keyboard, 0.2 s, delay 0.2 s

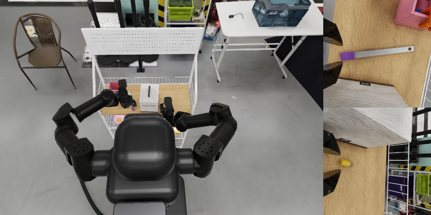R 51 1209 723, -7 59 81, 100 -1 9, 26. L -196 1193 694, 5 96 28, 98 -10 17, 29. Camera 1268, 2 87 50, 100 -2 0

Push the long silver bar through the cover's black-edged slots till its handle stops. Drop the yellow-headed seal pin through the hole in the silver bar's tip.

L> d3 f2 w2 k2 q3 j1
